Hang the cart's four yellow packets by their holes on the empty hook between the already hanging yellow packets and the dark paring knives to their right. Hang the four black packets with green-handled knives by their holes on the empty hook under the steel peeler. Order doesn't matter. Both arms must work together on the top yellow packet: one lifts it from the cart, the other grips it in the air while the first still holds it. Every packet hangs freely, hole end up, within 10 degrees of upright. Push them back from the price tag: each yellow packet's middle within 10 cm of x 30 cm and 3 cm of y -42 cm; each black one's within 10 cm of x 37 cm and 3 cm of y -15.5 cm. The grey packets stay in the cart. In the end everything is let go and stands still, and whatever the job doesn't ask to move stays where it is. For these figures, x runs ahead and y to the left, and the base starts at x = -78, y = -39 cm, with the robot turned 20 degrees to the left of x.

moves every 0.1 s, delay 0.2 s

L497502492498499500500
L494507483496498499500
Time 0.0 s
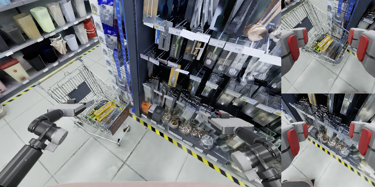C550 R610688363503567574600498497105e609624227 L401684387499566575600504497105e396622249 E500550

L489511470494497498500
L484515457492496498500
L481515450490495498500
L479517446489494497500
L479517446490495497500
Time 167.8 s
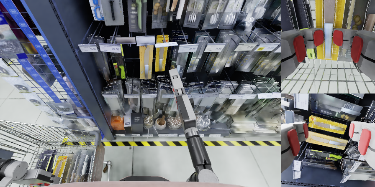C550 R538616367494505600525597497106e586623223 L362740273501600497600499504017e371615221 E500550

L500502500
L500502500
L500502500
L500502500
L500502500
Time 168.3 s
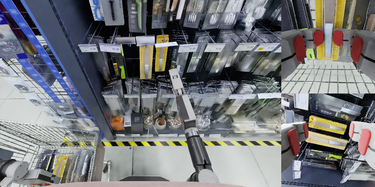C550 R538616367494505600525597497106e586623223 L362741273501600497600499504017e371615221 E500550

L500502500
L500502500
L500502500
L500503500
L500502501
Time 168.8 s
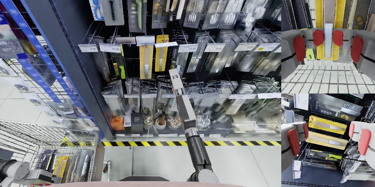C550 R538616367494505600525597497106e586623223 L362743273501600497600499504017e372615221 E500550

L500502500
L500502500
L500502500
L500503500
L500502500
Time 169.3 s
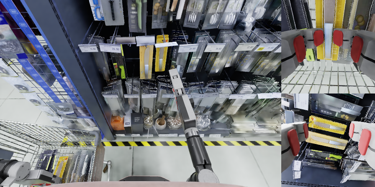C550 R538616367494505600525597497106e586623223 L362744273501600497600499504017e372616222 E500550

L500502500
L500502501
L500502500
L500503500
L500502500
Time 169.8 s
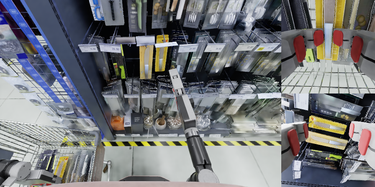C550 R538616367494505600525597497106e586623223 L362745273501600498600499504017e372616223 E500550

L500502500
L500502500
L500502500
L500503500
L500502500
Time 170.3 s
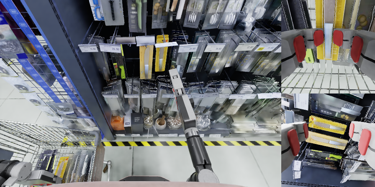C550 R538616367494505600525597497106e586623223 L362746273501600498600499504017e372616223 E500550

L500502501
L500502501
L500502500
L500502500
L500502500
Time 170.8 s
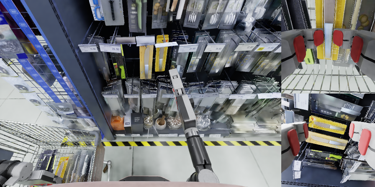C550 R538616367494505600525597497106e586623223 L362747273501600497600499504017e372616224 E500550

L500502500
L501502500
L500502500
L500500500
L500500500
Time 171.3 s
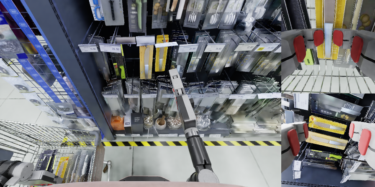C550 R538616367494505600525597497106e586623223 L362749273501600498600499504017e373616224 E500550

hold
L500499500
L500498500
hold
hold
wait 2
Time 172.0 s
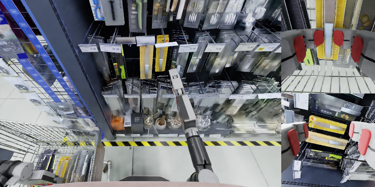C550 R538616367494505600525597497106e586623223 L362748274501600498600499504017e373616224 E500550

L500499500
L500498500
L500497500500500500510
L500496500500500500510
L500496500500500500512
L499496500500500500513
L499496500500500500506
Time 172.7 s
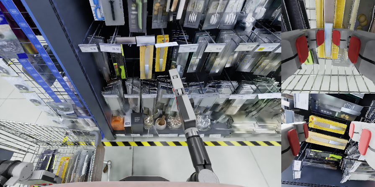C550 R538616367494505600525597497106e586623223 L363747274502600498600498503028e373616224 E500550

L499496500500500500511
L500497500
hold
hold
hold
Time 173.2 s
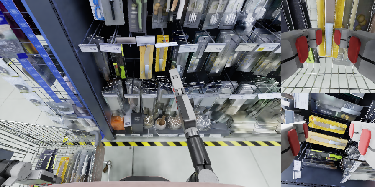C550 R538616367494505600525597497106e586623223 L363745274502600498600499503036e372616223 E500550

hold
hold
hold
hold
hold
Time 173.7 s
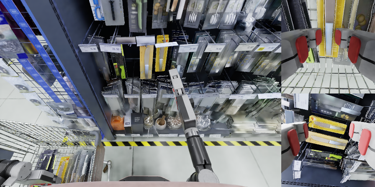C550 R538616367494505600525597497106e586623223 L363745274502600498600499503038e372616223 E500550

hold
hold
hold
hold
hold
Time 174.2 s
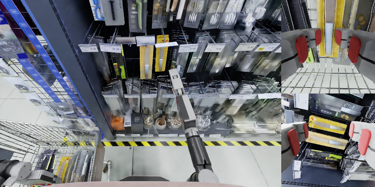C550 R538616367494505600525597497106e586623223 L363745274502600498600499503040e372616223 E500550

hold
L500500500500500500505
hold
hold
hold
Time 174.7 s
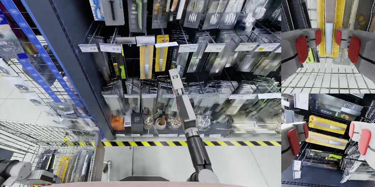C550 R538616367494505600525597497106e586623223 L363745274502600498600499503041e372616223 E500550

hold
hold
hold
hold
hold
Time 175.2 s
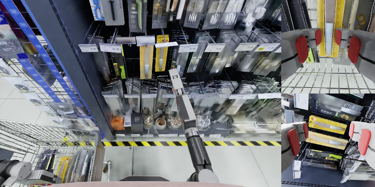C550 R538616367494505600525597497106e586623223 L363745274502600498600499503041e372616223 E500550

hold
hold
hold
hold
hold
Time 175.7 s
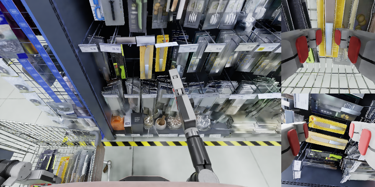C550 R538616367494505600525597497106e586623223 L363745274502600498600499503040e372616223 E500550

hold
hold
hold
hold
hold
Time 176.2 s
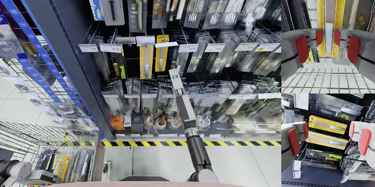C550 R538616367494505600525597497106e586623223 L363745273502600498600499503039e372616223 E500550

hold
hold
hold
hold
L500500500500500500505
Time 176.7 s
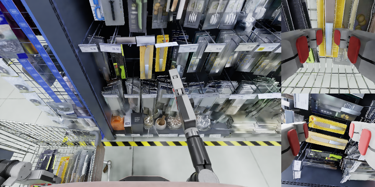C550 R538616367494505600525597497106e586623223 L363745273502600498600499503036e372616223 E500550

hold
hold
hold
hold
hold
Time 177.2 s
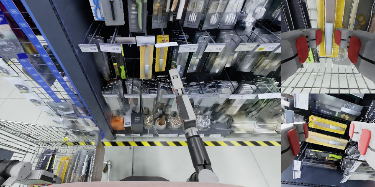C550 R538616367494505600525597497106e586623223 L363745273502600498600499503038e372616223 E500550

L500500500500500500505
hold
hold
hold
hold
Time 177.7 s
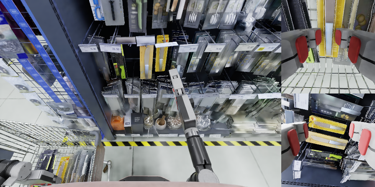C550 R538616367494505600525597497106e586623223 L363745273502600498600499503039e372616223 E500550

hold
L500500500500500500505
hold
hold
hold
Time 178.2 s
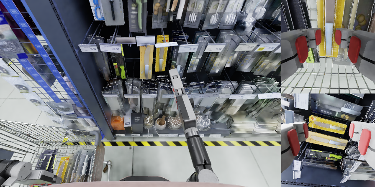C550 R538616367494505600525597497106e586623223 L363745273502600498600499503041e372616223 E500550

hold
L500500500500500500505
L500500500500500500505
hold
hold
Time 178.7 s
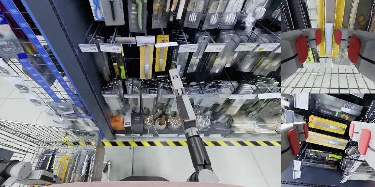C550 R538616367494505600525597497106e586623223 L363745273502600498600499503041e372616223 E500550

hold
hold
hold
L500500500500500500505
hold
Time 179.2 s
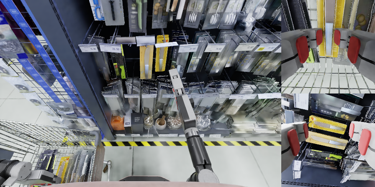C550 R538616367494505600525597497106e586623223 L363745274502600498600499503039e372616223 E500550

hold
hold
hold
L500500500500500500505
hold
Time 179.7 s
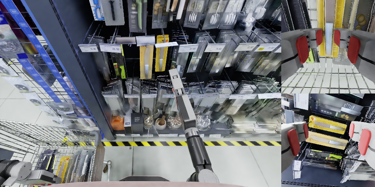C550 R538616367494505600525597497106e586623223 L363745274502600498600499503038e372616223 E500550

hold
hold
hold
hold
L500500500500500500505
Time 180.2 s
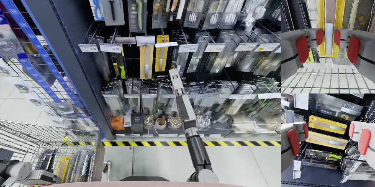C550 R538616367494505600525597497106e586623223 L363745274502600498600499503036e372616223 E500550

hold
hold
hold
hold
hold
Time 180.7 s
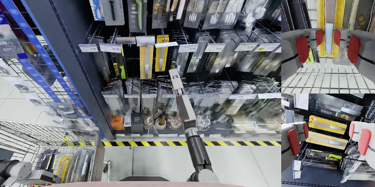C550 R538616367494505600525597497106e586623223 L363745274502600498600499503036e372616223 E500550

hold
hold
hold
hold
hold
